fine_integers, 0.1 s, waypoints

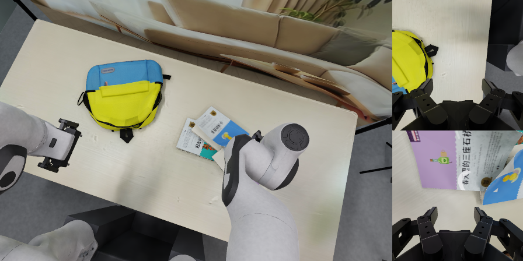R 533 -384 129, 9 -4 -100, 55 84 2, 64. L 327 213 303, 0 0 -100, -100 1 0, 85. Camera 324 -178 1003, 23 7 -97, 28 -96 0
53327,-38386,12932,8747,29205,-180,6367,32714,21347,30253,22045,-22325,-2,8499

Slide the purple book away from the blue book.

54439,-38950,10127,8850,29158,-400,6400,32713,21347,30252,22045,-22325,-3,8500
